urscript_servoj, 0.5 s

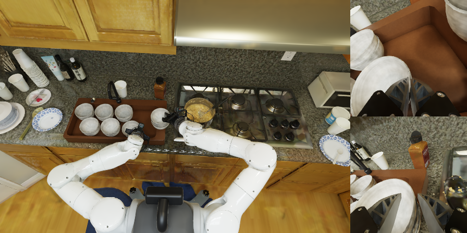R joints 29 -51 -33 -110 140 -4 -30, 583 9 172, 75 44 -49, 32 -90 -31, 26. L joints 18 -30 -12 -124 -115 41 72, 526 190 62, 73 7 -68, -20 -93 -31, 2. Camera -81 -24 1113, 56 -1 -83, 2 -100 2
servoj([0.4990, -0.8863, -0.5728, -1.9165, 2.4405, -0.0756, -0.5210]) # right
rq_move(177) # right
servoj([0.3105, -0.5206, -0.2073, -2.1680, -2.0026, 0.7084, 1.2581]) # left
rq_move(248) # left

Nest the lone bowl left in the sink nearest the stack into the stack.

servoj([0.5180, -0.8736, -0.5687, -1.9372, 2.4503, -0.0633, -0.5350]) # right
rq_move(175) # right
servoj([0.2701, -0.5189, -0.2292, -2.1748, -2.0722, 0.7330, 1.2880]) # left
rq_move(255) # left
